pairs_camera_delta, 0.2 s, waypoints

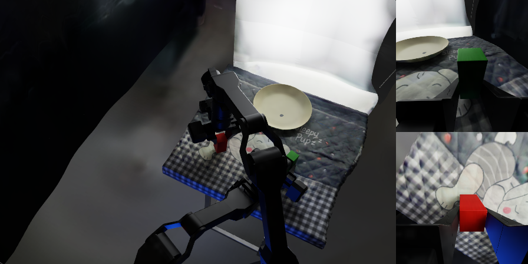R 67 25 1074, 1 59 80, 95 -25 17, 28. L 273 97 1060, 67 -38 64, 71 58 -40, 23. Camera 959, 0 -57 -82

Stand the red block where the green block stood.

R: position x=+0 y=+3 z=+4 rotation rx=+0.1 ry=+0.1 rz=+0.0 grip=-11 | L: position x=+0 y=+2 z=+3 rotation rx=+0.1 ry=+0.1 rz=-0.2 grip=-11
